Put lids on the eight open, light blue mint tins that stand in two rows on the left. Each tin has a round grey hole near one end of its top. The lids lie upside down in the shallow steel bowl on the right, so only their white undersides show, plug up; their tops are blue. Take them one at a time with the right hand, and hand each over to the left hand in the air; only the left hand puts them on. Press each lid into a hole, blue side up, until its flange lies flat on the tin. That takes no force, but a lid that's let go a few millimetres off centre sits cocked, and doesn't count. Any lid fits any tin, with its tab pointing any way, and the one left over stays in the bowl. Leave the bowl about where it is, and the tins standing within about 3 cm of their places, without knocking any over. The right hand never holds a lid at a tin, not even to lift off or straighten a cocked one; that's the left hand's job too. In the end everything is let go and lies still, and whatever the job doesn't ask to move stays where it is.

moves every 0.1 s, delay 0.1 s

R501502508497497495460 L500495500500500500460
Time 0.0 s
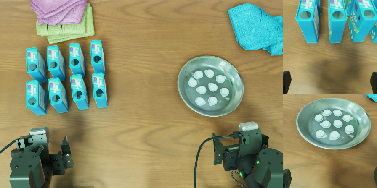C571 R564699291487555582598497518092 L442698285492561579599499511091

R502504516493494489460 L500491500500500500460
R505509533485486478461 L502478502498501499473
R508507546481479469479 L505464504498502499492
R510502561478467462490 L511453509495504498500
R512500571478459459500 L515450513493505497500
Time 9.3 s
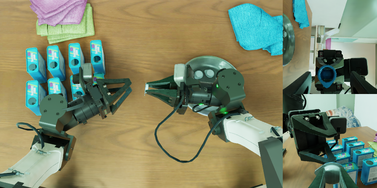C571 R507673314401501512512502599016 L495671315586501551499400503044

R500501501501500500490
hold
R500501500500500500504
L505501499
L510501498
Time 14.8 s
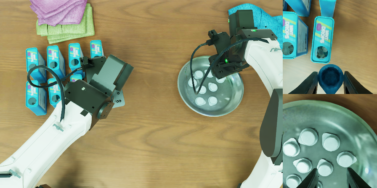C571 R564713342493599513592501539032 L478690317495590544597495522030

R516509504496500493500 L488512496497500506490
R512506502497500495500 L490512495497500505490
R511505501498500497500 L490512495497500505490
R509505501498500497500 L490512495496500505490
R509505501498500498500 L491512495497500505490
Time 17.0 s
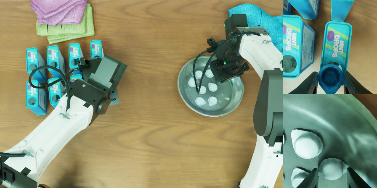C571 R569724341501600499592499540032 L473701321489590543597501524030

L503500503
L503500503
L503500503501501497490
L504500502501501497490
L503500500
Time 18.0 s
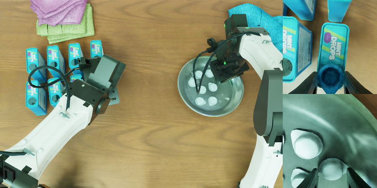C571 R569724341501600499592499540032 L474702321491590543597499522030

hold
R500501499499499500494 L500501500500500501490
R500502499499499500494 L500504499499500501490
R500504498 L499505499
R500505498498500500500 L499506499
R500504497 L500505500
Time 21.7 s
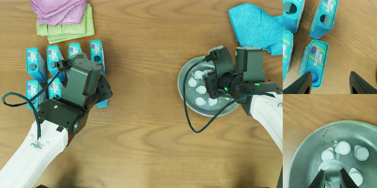C571 R550703334462576554587509548016 L475688324519572566584453528043

R430446465527470536490 L532474476507509427500
R432448463525465532490 L534477472503521436500
R435451460522462528504 L534481468500531444500
R440455461519460523500 L536487468497535459500
R445463462516460519500 L537497467492536470500
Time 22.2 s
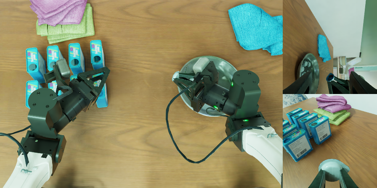C571 R525685325420526554557509581016 L481672323566513574521402498043

R455472464512464514490 L535503470490528482500
R462474468510467511490 L531505475490520489500
R472477476508474507504 L526505480492512494500
R479477485508480505500 L522504485495508497500
R487478492507487504500 L514504489496504498500
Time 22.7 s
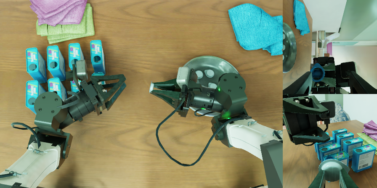C571 R510678315402506521521502598016 L493671317584501554501400500043

R491480496506492503490 L507503493497502498500
R494483499505494502490 L503503495497501499500
R495483501505496502504 L502503495
R495483502505496502500 L502502495
R496484502505497502500 L502502495
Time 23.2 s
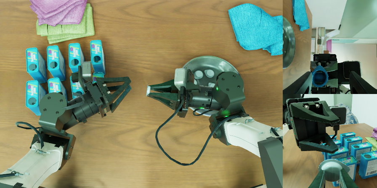C571 R508677313401504514514500599016 L495671316585501552500400502043

R497487501504498502490 L502502495
R498492500502498501490 L501502495
R499494500501499501504 L500501497
R499496500 L500499498
hold
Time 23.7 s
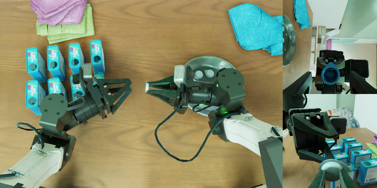C571 R507673314401502512512498599016 L495672315586502551500400504043

R500499500501500500490
hold
R500499501501501500504
hold
L505500499
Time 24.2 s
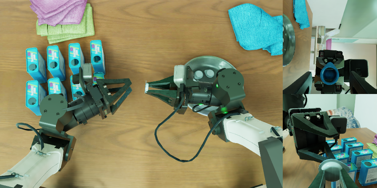C571 R507673314401501512512498599016 L495671315586501551500400503043

R501499500501500500490 L510500499
L517500498
R500499500501500500504 L520500500
L518500502
L515500505501496500500
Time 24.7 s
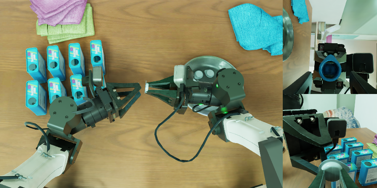C571 R507673314401501512512498599016 L502671312588502548500400503043

R500499500501500500490 L508500508501496500500
L503499509501497500500
R500499500500500500504 L500496509502497499500
L501495507
L501496507
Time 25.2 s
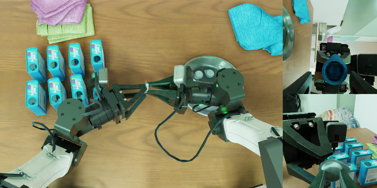C571 R507673314401501512511497599016 L504673312587502550500400504043

R500499500500500500490 L501497506
L501496505
R500500500500500500504 L501495504
L501495503
L501496502
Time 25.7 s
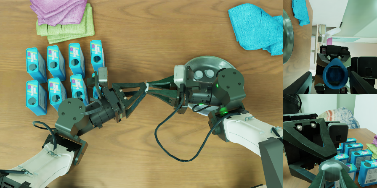C571 R507673314401501512512497599016 L504673313586502551500400504043

R500501500500500500490 L501497501
hold
R500501500500500500504
hold
hold
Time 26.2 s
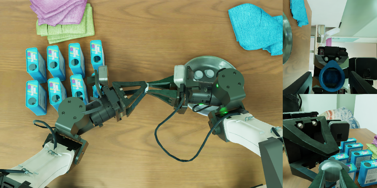C571 R507673314401501512512497599016 L505672314586501551500400503043

R500501500500500500490 L500500499500500500477
L500500499500500500477
R500501500500500500504 L500500500499500500489
L499502500499500500492
L500501499499500500491
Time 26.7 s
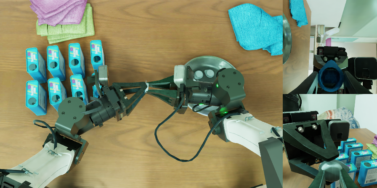C571 R507673314401501512512497599016 L505671314586501551499400502030

R500501500500500500490 L500501499499500500491
R500501500499500500517
R500501500499500500517
R500501500499500500512
hold
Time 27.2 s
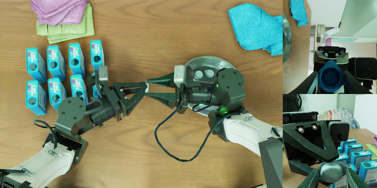C571 R507673314401501512512497599031 L505671314586501551499400503030

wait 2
R505501500 L495500500
R509502500499501499500 L491501501500500501490
R523508502497509497500 L481504508498494507490
R537514504495517495500 L471507514496489513490
R551523508493529488500 L466504524498484524490
R557530514492537482500 L465500534500481533490
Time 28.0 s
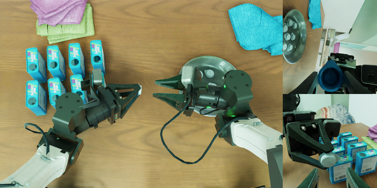C571 R514676314402507520521505598031 L499678315582518555509402519030

R561535521493539469500 L465501543502483548490
R564541526493538459500 L464504549501487559490
R567542532493529447500 L464507552500497568490
R571538538492520439500 L464513551497505573490
R572541536488506436500 L464515548495512569490
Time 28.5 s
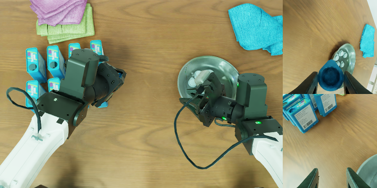C571 R535694316433558546563512577031 L489683327541573554564435540030

R572549530481497436500 L464514544494515564490
R563547522480489444500 L466513535496513548490
R555541517481485452500 L469512528498509534490
R539528510486487467500 L471511518499504521490
R526519506491490478500 L474512514500500512490
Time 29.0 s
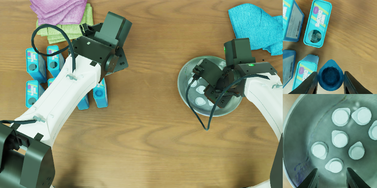C571 R557711325487598518559493581031 L479690339494591541594492532030

R515509502496494488500 L478511510500499507490
R509505500498496493500 L480512508499498505490
R505502499498497496500 L486512505498499504490
R503502498498498497500 L489513503498499504490
R502502499498498498500 L491512502498500503490
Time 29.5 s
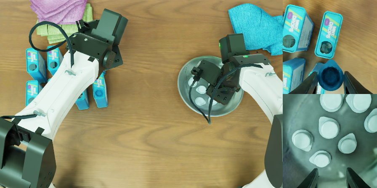C571 R561715326498599513553490584031 L475690342488590542594497533030

R502502498498499498500 L492512502498500503490
R501502499 L492512502498500503490
L492512502498499503490
L492511500498499503490
L495508499
